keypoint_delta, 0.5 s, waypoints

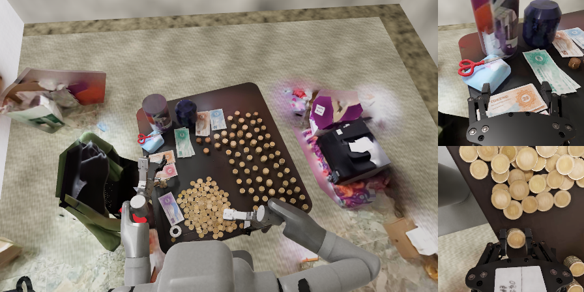R 94 1213 250, -33 94 5, 14 0 99, 25. L -298 1128 540, 8 24 97, 100 0 -8, 70. Camera 1238, -1 88 47, 100 1 0

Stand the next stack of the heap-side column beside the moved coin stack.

R500505498498500490501500512
